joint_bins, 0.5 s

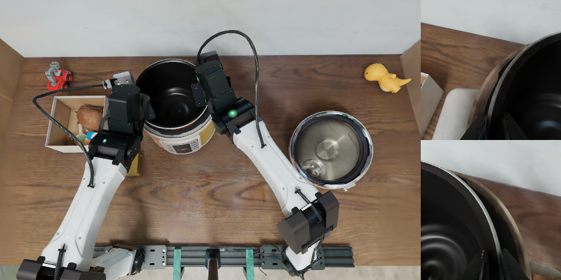R joints 31 117 108 -30 9 11, 512 20 245, 75 25 -62, 29 -96 -4, 13. L joints -11 91 75 -24 -19 -18, 457 222 250, 78 20 -60, 27 -96 3, 14. Camera 156 0 858, 27 1 -96, 0 -100 -1

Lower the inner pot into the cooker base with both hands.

128 133 125 138 133 128 0 128 132 127 134 128 131 0
